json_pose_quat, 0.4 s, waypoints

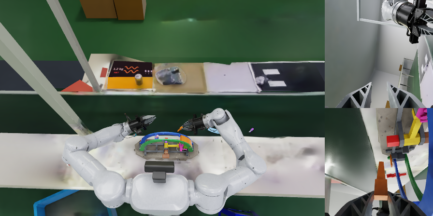R 425 -120 212, -3 85 -53, -99 3 10, 13. L 456 63 293, 34 -91 26, -9 -30 -95, 17. Camera -124 -32 1317, 53 4 -85, 3 -100 -2
{"right": {"position": [0.425, -0.120, 0.212], "rotation": [0.314, -0.590, 0.647, 0.366], "gripper": 0.013}, "left": {"position": [0.456, 0.063, 0.293], "rotation": [0.064, -0.165, 0.587, -0.790], "gripper": 0.017}}

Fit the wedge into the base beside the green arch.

{"right": {"position": [0.410, -0.167, 0.164], "rotation": [0.187, -0.642, 0.684, 0.293], "gripper": 0.000}, "left": {"position": [0.455, 0.064, 0.293], "rotation": [0.065, -0.165, 0.587, -0.790]}}
